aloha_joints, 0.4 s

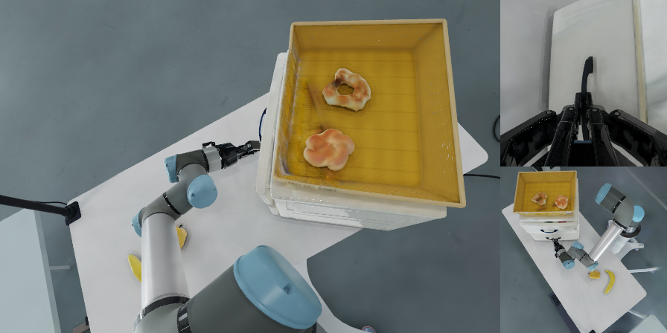R joints 130 -126 -94 -76 28 45, 683 100 101, 40 -80 -44, -6 -50 87, 9. Camera 349 -4 890, 31 18 -93, 5 -98 -17
[2.270, -2.197, -1.637, -1.320, 0.491, 0.788, 0.10]

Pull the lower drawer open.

[2.287, -2.219, -1.595, -1.369, 0.499, 0.819, 0.00]
